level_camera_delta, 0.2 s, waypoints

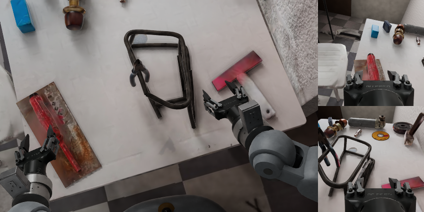R 151 1020 309, -28 65 71, 92 -2 39, 64. L -310 1007 185, -17 62 77, 92 -18 35, 63. Camera 1151, 0 97 24, 100 0 0

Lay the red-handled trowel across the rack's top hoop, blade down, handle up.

R559516513483491490501 L510513521483483511499
